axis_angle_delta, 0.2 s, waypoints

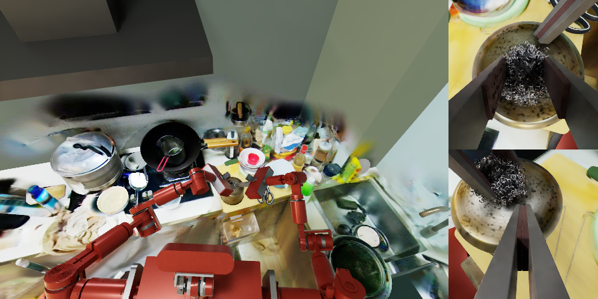R 539 -122 118, 30 64 -70, 90 -43 0, 0. L 535 -72 126, 34 -48 -81, -82 -57 0, 31. Camera -90 -61 1135, 65 2 -76, 4 -100 0

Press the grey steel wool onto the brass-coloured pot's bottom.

right position: 0.0 0.0 0.0
left position: 0.0 0.0 -0.3; rotation: 0.55 0.19 0.81 0.2; gripper: 2.0
